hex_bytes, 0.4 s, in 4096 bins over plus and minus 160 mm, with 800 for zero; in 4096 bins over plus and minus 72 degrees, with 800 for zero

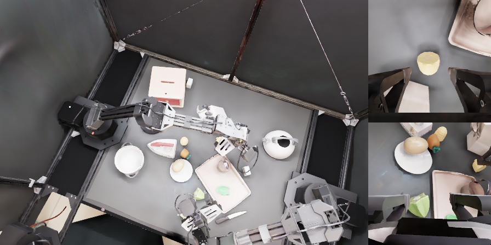R 63 965 6, -7 69 72, 79 -40 47, 56. L 171 1014 241, -12 99 10, -67 0 -74, 56. Camera 1064, 1 95 30, 100 -1 0

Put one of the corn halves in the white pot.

8008008008008008000008157F88DC800800800000
